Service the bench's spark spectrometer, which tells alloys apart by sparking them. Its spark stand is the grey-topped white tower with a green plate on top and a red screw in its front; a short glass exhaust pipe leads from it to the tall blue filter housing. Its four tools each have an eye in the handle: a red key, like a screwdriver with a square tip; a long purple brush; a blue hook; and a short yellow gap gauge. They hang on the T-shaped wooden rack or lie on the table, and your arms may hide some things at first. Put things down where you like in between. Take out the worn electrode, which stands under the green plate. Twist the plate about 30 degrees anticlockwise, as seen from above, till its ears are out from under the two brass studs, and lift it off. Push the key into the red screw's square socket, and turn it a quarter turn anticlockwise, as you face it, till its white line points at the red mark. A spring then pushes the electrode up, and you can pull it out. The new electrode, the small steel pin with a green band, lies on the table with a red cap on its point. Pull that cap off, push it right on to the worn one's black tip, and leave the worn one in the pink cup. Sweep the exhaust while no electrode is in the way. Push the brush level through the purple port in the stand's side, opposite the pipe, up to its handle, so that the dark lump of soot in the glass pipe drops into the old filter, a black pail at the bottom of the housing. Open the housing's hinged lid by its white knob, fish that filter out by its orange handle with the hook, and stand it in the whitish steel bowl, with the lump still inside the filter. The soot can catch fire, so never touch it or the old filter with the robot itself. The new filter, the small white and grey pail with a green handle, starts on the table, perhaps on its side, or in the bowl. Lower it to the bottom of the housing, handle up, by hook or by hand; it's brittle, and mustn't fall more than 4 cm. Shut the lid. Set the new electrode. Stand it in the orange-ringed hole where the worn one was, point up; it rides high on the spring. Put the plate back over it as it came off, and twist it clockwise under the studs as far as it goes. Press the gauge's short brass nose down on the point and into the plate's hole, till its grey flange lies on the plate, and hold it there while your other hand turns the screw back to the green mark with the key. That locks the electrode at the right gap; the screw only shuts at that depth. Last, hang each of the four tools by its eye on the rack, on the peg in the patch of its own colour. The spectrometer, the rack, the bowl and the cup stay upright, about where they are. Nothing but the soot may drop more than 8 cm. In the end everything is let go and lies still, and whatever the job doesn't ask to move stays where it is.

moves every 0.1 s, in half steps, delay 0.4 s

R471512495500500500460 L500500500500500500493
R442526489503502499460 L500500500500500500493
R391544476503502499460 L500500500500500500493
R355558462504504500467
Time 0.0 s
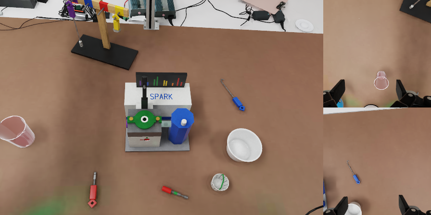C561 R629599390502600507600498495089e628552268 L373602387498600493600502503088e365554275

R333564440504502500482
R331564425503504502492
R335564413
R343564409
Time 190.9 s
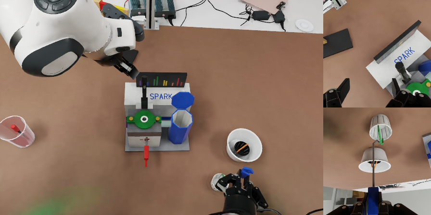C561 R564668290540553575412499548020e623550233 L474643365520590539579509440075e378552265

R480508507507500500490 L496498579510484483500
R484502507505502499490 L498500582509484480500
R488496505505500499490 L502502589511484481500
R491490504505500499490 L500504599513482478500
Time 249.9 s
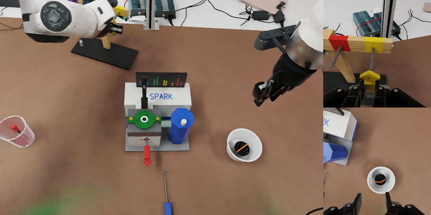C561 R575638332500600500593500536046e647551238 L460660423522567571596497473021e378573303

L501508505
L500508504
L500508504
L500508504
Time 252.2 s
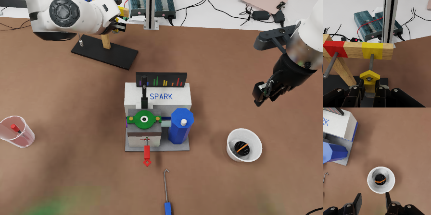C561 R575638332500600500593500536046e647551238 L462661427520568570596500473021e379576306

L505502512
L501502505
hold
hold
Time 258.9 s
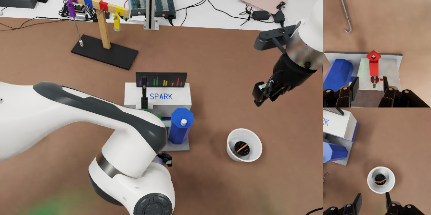C561 R575638332500600500593500536046e647551238 L495685308499583556400502496046e400565279

L496500502
L497500501
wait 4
L499522506508500502500
L499538513512498503500
L502546513515498502500
L506552513513498498500
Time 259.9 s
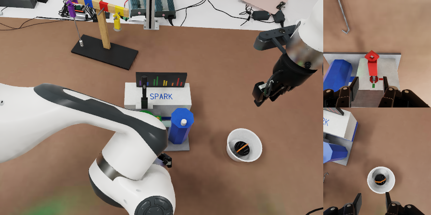C561 R575638332500600500593500536046e647551238 L495685308499582557400501497046e401565278

L510550515509498496500
L511542518506496494500
L509534517506496494500
L510526515503496495500
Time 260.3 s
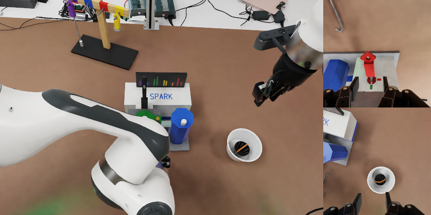C561 R575638332500600500593500536046e647551238 L494689310497579562400498498046e403567279

L510522510501496494500
L511520509501498494500
L510520510502498492500
L510518506502498492500
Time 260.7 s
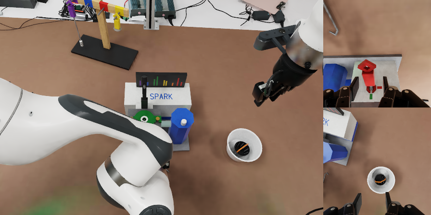C561 R575638332500600500593500536046e647551238 L494695313496578563400497498046e406570282

L508516502500498493500
L505512499
L506508497501500494500
L506508497501500494500
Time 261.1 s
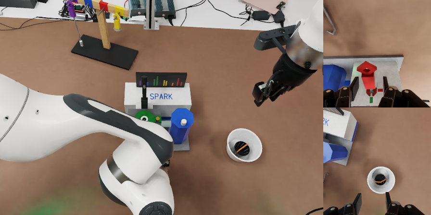C561 R575638332500600500593500536046e647551238 L494696314496577563400497498046e407571283

L506508497501500494500
L506508497500498493500
L506508497500498493500
L505508499500498493500
L505508499500498493500
L506508497500498493500
L506508497500498493500
L506508497500498493500
L506508497500498493500
L506508497500498493500
L506508497
L504508498
L501504498
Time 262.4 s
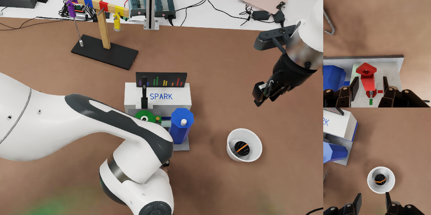C561 R575638332500600500593500536046e647551238 L494697315496577563400497497046e407572283

hold
hold
hold
hold
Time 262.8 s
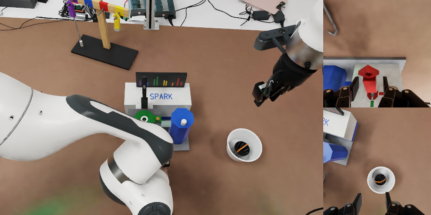C561 R575638332500600500593500536046e647551238 L495698314498577563400500497046e408572284

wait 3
L499498502500500500460
L500498500500500500460
L500498500502502501460
L499498497502502501473
L499498497500502500479
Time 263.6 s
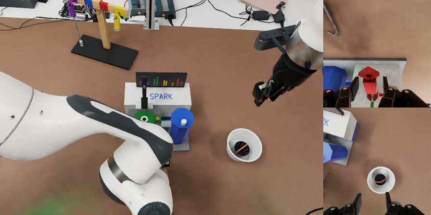C561 R575638332500600500593500536046e647551238 L495698314498577563400500497045e408573284

L499498497499500502479
L499498497499500502479
hold
hold
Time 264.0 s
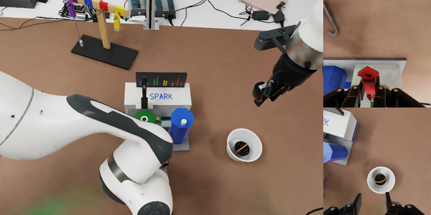C561 R575638332500600500593500536046e647551238 L495698315498577563400500497021e408573284

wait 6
L494498483
L490500469501496503490
L488502456
L489504447
L489506440502496504490
L488508437501494503490
L453502438503482488490
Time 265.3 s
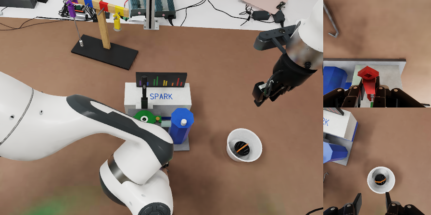C561 R575638332500600500593500536046e647551238 L495698312497578563400500496021e408573283

L418494443503472474490
L369480470508458458490
L334458498511450449490
L315438540515444439490
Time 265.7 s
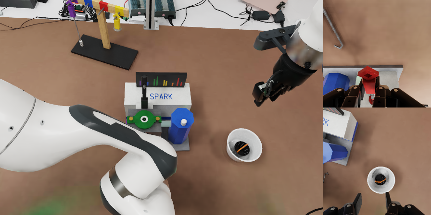C561 R575638332500600500593500536046e647551238 L495698303497579562400500495021e408571281

L305424569515442435490
L307418594516442433490
L311418605517440431490
L323418617514440432490
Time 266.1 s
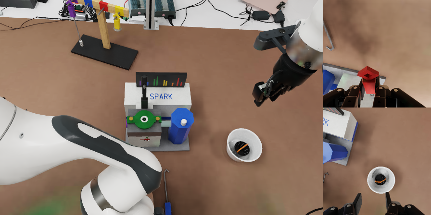C561 R575638332500600500593500536046e647551238 L483699298499579561405518476021e402566277

L336422622512438431490
L361424632508440431490
L382428640505440429490
L405442644498442427490
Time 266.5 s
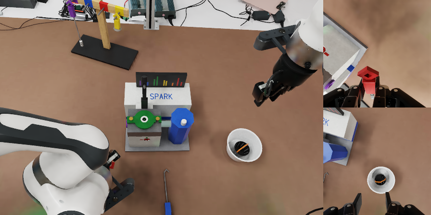C561 R575638332500600500593500536046e647551238 L459691311505576564427547450021e385553260

L422458647491442428490
L444460652489444427490
L460458660488444426490
L481462667488446426490
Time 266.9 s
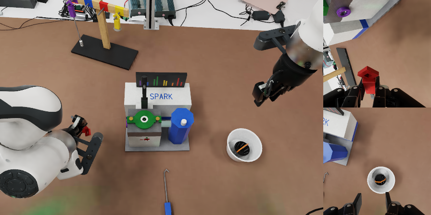C561 R575638332500600500593500536046e647551238 L438679336511570571471570435021e374550248

L494468673486448425490
L510476677484450424490
L522480682484450424490
L536486681481450424490
